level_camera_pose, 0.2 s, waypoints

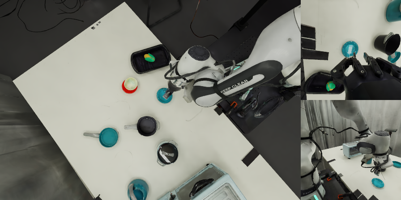R 94 760 138, -19 95 -23, -58 -30 -76, 36. Camera 869, 0 99 14, 100 0 0
R524690285481595477442470424036

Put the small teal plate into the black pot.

R526703294483597481436474427036
